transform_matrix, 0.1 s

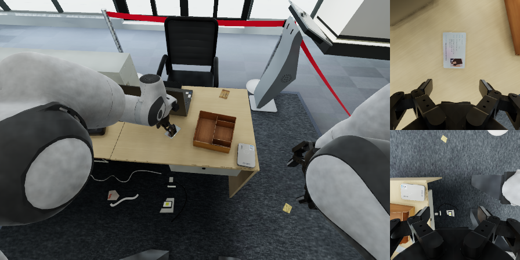R 326 -257 324, -2 -1 -100, -100 1 2, 85. L 616 189 74, 0 0 -100, -52 -86 0, 84. Camera 188 1 744, 55 4 -83, 8 -100 0
right matrix: -0.010 -1.000 -0.016 0.326 -1.000 0.010 -0.009 -0.257 0.009 0.016 -1.000 0.324; gripper: 0.085
left matrix: 0.857 -0.516 0.004 0.616 -0.516 -0.857 0.003 0.189 0.002 -0.005 -1.000 0.074; gripper: 0.084

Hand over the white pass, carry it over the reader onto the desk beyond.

left matrix: 0.856 -0.516 -0.003 0.627 -0.516 -0.856 0.002 0.186 -0.003 0.000 -1.000 0.051; gripper: 0.065
